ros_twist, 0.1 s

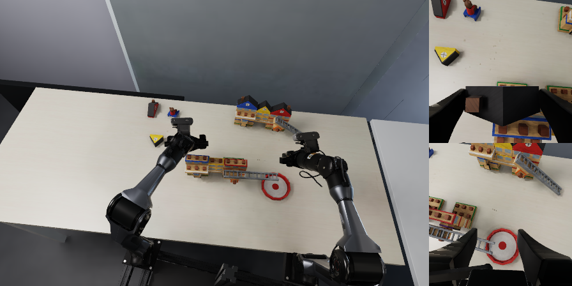R 346 -218 247, 57 25 -78, 24 -96 -14, 56. L 389 179 191, 52 3 -85, 12 -99 4, 94. Camera -120 43 1056, 51 3 -86, 10 -99 3

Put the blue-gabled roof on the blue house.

right_twist: {linear: {x: 0.000, y: 0.000, z: 0.000}, angular: {x: 0.00, y: 0.00, z: 0.00}}
right_gripper: {position: 0.055}
left_twist: {linear: {x: -0.069, y: -0.067, z: -0.011}, angular: {x: 0.02, y: 0.07, z: -0.15}}
left_gripper: {position: 0.083}
